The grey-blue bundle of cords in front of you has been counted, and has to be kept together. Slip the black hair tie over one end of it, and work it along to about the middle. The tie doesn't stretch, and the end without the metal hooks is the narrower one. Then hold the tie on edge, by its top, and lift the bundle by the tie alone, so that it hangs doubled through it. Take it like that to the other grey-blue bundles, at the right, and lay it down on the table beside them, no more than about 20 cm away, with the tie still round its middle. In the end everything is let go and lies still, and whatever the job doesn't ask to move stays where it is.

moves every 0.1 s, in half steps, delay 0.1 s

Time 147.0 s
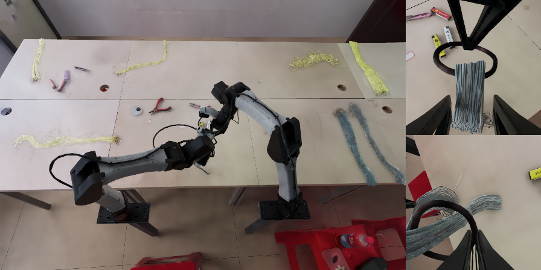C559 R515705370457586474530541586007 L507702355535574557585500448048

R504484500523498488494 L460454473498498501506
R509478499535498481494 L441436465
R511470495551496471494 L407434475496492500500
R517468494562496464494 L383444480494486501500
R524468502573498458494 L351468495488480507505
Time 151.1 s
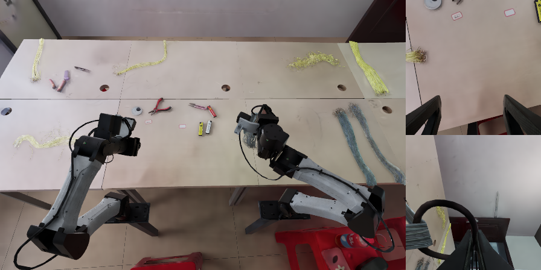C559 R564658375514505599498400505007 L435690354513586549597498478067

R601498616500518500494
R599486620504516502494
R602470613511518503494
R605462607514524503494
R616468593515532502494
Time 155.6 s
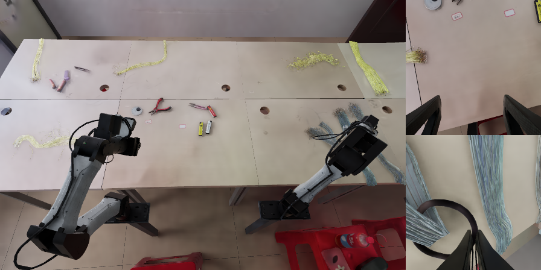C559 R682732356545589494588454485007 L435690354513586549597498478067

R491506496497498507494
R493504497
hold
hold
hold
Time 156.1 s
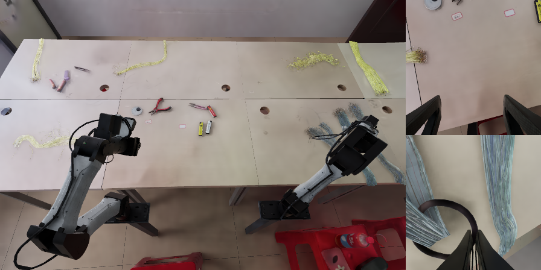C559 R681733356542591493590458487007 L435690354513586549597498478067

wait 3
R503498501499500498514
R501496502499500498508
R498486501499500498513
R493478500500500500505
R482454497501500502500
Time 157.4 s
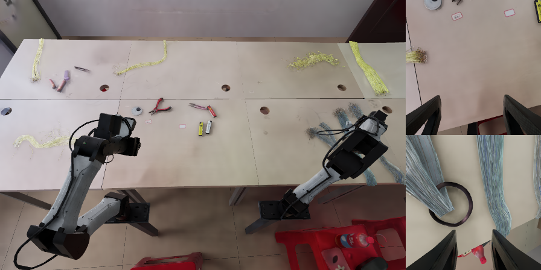C559 R677719355536593499592464485041 L435690354513586549597498478067

R449414466525494534514
R446446477520492532506
R449474489512492523500
R460482496509494515500
R473480502507494507500
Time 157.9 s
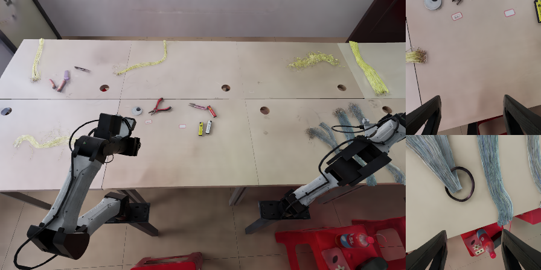C559 R674707349521597511596481481058 L435690354513586549597498478067

R482478502507496503500
R488478503506496499500
R488480503506498499500
R489482502
R493488500
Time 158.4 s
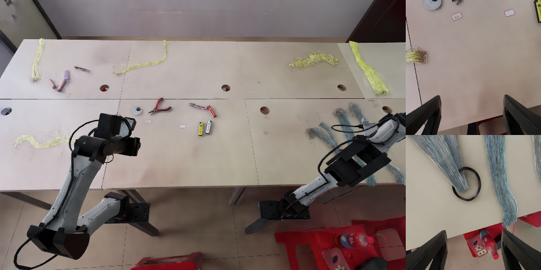C559 R672705349519597513597483482058 L435690354513586549597498478067

R495498499
R497504499
R499506498
R499506498
R499506498
R499506498
R499506498
R499506498
R500504500
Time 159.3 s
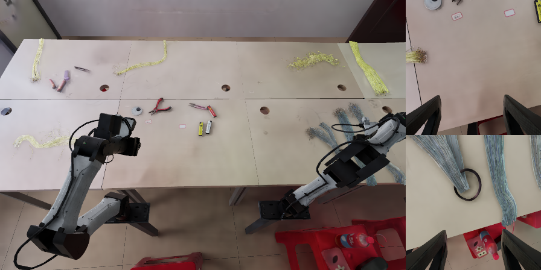C559 R671704349519597515597483482058 L435690354513586549597498478067

hold
hold
hold
hold
hold
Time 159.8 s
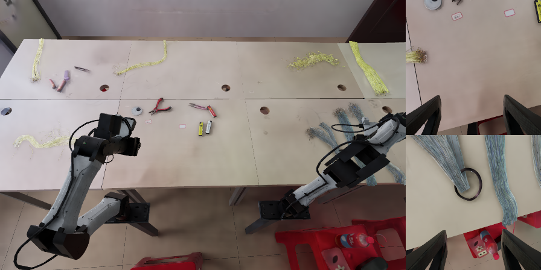C559 R671704349519597515597484482058 L435690354513586549597498478067

hold
hold
hold
hold
hold
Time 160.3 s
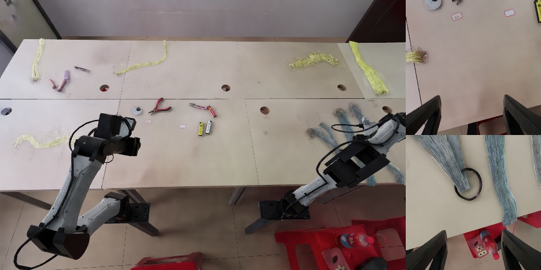C559 R671704349519597515597484482058 L435690354513586549597498478067

hold
hold
hold
hold
hold
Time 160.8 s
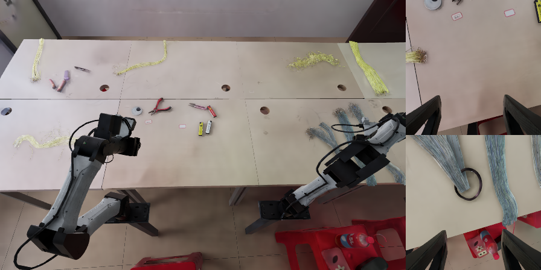C559 R671704349519597515597484482058 L435690354513586549597498478067

done
